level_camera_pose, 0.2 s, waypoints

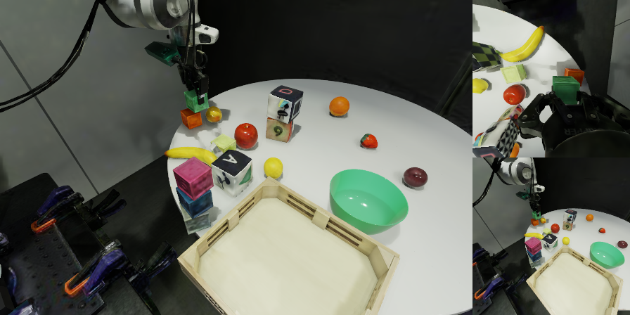R -134 352 689, 2 100 0, -62 2 78, 49. Camera 474, -1 66 75, 100 2 0
R466588422502600500438502578049

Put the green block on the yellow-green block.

R477586404500600500436500577008
